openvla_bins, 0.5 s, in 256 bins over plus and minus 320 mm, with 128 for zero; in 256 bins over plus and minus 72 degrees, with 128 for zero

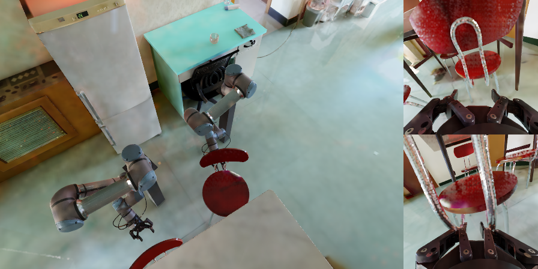R 154 281 1974, 32 94 12, -94 30 14, 37. L -351 668 1586, 58 79 22, -80 60 -5, 88. Camera 1455, 0 -51 -86

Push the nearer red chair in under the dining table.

132 138 122 128 129 130 111 128 128 128 128 128 128 255
